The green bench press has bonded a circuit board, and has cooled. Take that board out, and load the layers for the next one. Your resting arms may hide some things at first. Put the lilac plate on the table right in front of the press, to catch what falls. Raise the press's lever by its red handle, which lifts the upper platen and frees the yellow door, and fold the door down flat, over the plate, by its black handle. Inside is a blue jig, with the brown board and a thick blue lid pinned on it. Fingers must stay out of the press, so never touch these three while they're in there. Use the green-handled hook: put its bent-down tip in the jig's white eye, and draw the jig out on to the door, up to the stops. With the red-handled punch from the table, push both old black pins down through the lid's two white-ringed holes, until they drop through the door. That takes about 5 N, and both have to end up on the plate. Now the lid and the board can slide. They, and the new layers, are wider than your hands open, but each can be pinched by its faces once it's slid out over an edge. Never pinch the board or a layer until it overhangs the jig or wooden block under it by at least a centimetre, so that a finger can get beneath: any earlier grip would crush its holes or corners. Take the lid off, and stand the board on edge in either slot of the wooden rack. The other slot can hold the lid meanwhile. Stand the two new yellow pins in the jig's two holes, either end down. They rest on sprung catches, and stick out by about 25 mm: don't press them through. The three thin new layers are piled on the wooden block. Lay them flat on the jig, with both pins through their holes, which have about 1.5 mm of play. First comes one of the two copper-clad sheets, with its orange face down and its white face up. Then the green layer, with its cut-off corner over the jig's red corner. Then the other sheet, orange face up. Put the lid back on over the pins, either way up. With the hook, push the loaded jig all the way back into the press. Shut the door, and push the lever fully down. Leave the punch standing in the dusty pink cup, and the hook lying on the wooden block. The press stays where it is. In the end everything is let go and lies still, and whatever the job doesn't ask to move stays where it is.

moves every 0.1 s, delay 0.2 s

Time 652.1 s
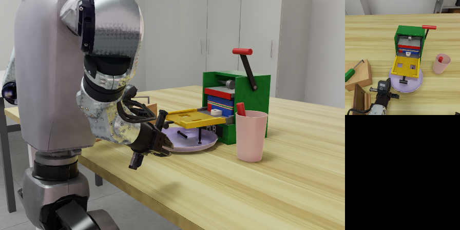C513 R498552413550550571471587459008e482495355 L483552489582523552447499585000e401529466

L506504492501503497500
L508502493500503498500
L509502494499503498500
L509503495499503498500
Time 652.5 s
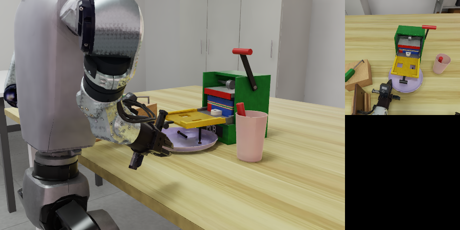C513 R498552413550550571471587459008e482495355 L485556488584519551448499586000e404530465

L509503495
L508502495
L505500495
L503499494
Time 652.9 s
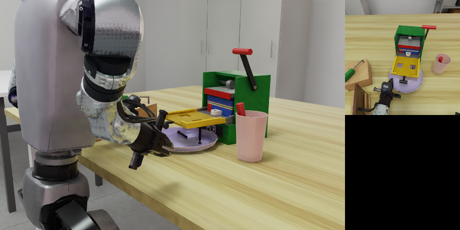C513 R498552413550550571471587459008e482495355 L487557489585518550450499586000e406531465

L503498493
L503498493
L503498493
L502498494
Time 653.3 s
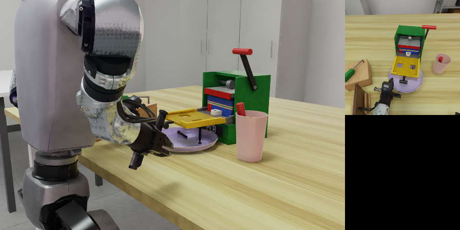C513 R498552413550550571471587459008e482495355 L488557489585518550450499586000e407532465

L502498495
L501499497
hold
hold
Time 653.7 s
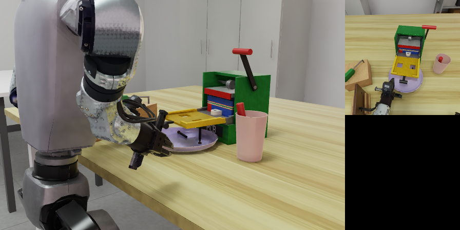C513 R498552413550550571471587459008e482495355 L488557488586517549451500587000e407532465

hold
hold
L507502504
L514503508
L518504513
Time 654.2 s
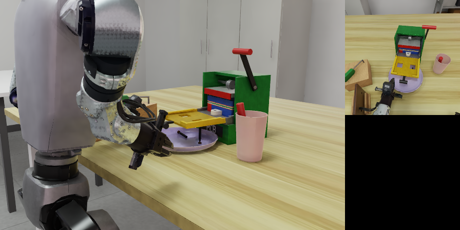C513 R498552413550550571471587459008e482495355 L489557488586517548451500587000e407532465

L517504515
L510490511501499501500
L504476507501499500500
L504462506502499497500
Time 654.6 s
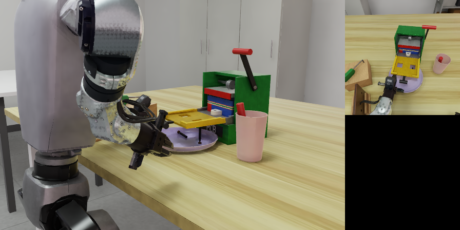C513 R498552413550550571471587459008e482495355 L495557490586517547452500588000e412533466

L508451508503498493500
L514448511503499491500
L517448513504499491500
L520453515504499492500
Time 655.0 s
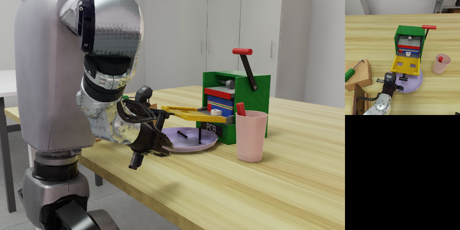C513 R498552413550550571471587459008e482495355 L496549491586519547452499588000e411532469

L521458516504499492500
L524464518503499493500
L527464520503498492500
L526471521503498493500
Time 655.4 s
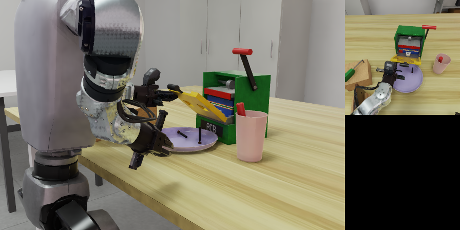C513 R498552413550550571471587459008e482495355 L502537495587512548452499588000e417531473

L523478519503498494500
L519483516502499495500
L513486513502499496500
L511488512502499496500
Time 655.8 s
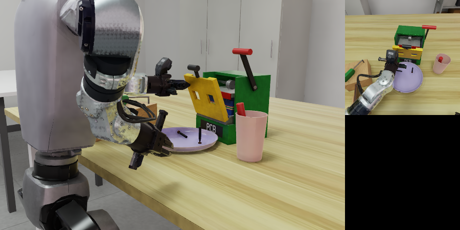C513 R498552413550550571471587459008e482495355 L511530499587506548452500587000e425530476

L510488511502498496500
L510489511502498497500
L508489510502499497500
L506490509502499497500
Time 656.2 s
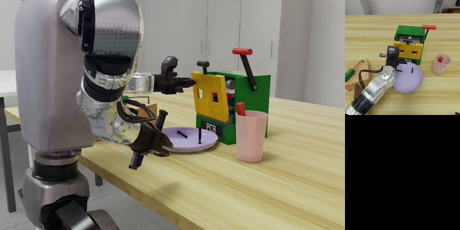C513 R498552413550550571471587459008e482495355 L515529502587504548452500587000e429529477

L506490509502499497500
L507490509502498497500
L508490510502498497500
L505490509502498497500
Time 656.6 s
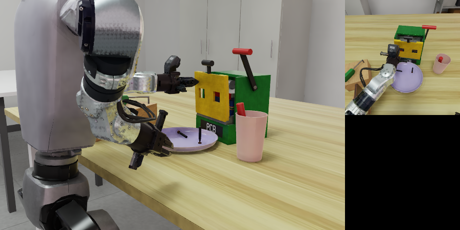C513 R498552413550550571471587459008e482495355 L517528503588504548452501588000e431529477

L503490507502499498500
L502490506
L502490507
L502490506
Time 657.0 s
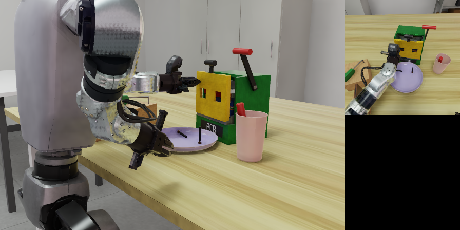C513 R498552413550550571471587459008e482494355 L518528504587503548452501587000e432528477

L502490506
L502490506
L502490506
R508490507506503505495 L492490501
R516479515512506509495 L482490496
R513482514511505508500 L485490495502499498500
R515480516513506509500 L485490493
R519477518515507510500 L481492490
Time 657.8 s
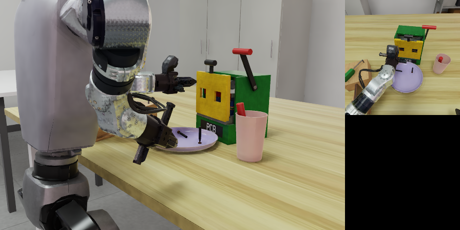C513 R500549416550548572465587466000e484492356 L514528502587503549451501587000e429529476

R515481514511506508500 L485494493
R516479516513507509500 L494492497
R519475518515508510500 L500493502
R516481514512506508500 L500494502
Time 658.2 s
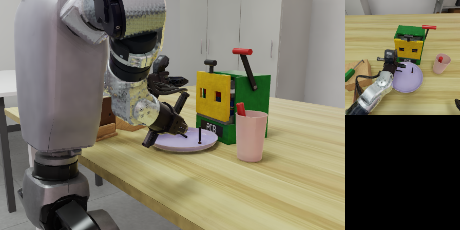C513 R506542421550543575454587481000e488488358 L509527499587502549451501587000e423530475

R517478516513506508500 L500495503
R520474519515507510500 L500495503
R517479515512506507500 L500496503
R518477516514507508500e502499502 L500497503
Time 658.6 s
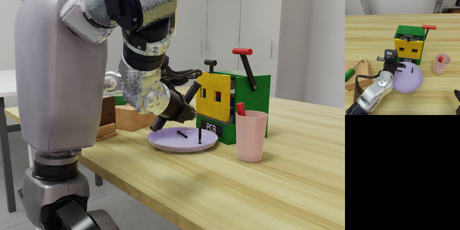C513 R511536426551538577444583496000e491485359 L509527499587502549451500587000e423530476

R521474518515507509500 L500498502
R517479515512505507500 L500499502
R519478516512507507500
R522475518514509509500
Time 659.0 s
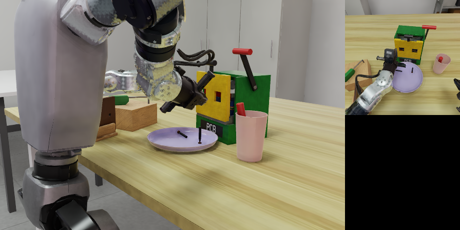C513 R516529431554532578436575513000e492484361 L509526499587501549451500587000e423530476

R518481513510507507500
R517483512510508508500
R522478516511510509500
R518482514509508507500
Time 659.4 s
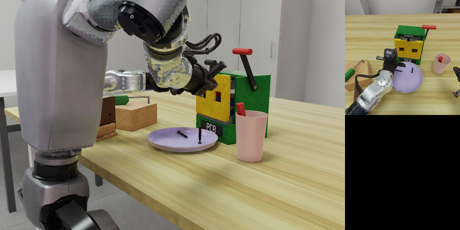C513 R523522436558526577431566529000e493487361 L509526500587501549451500587000e423530476

R517488511507510509500
R522484513509512510500
R519485511507510508500
R521490509505512509500
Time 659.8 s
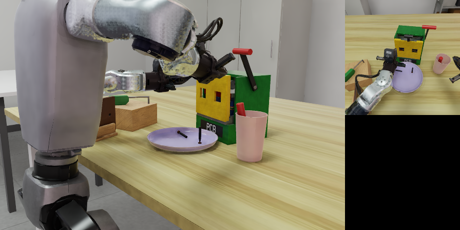C513 R529515442564522574429555545000e497494364 L509526500587501549451500587000e423530476

R525484512507515509500
R520486511506511507500
R521490509504513508500
R526484513507516508500
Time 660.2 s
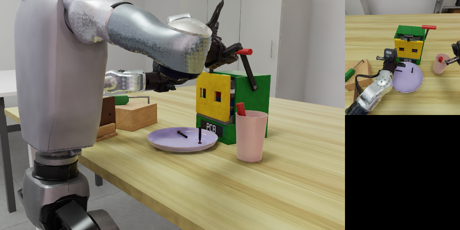C513 R535509448571521568431542559000e503500373 L509526500587501549451500587000e423530476

R520484512507512506500
R521489512505512508500
R523483517508513508500
R521480519508511507500
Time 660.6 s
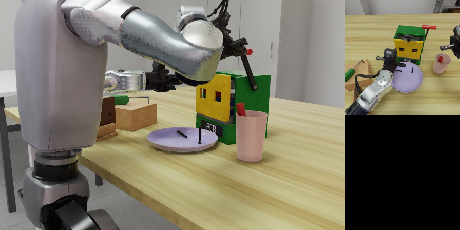C513 R542505453577524558437532571000e509503384 L509526500587501549451500587000e423530476

R520485519507510507500
R519483525509510506500
R518480531511510506500
R517482530511508505500
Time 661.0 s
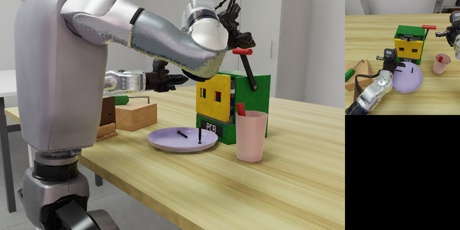C513 R547501461581527551443521579000e511502396 L509526500587501549451500587000e423530476

R516484526510507504500
R513485523509505503500
R510485520508504502500
R508485516507503501500
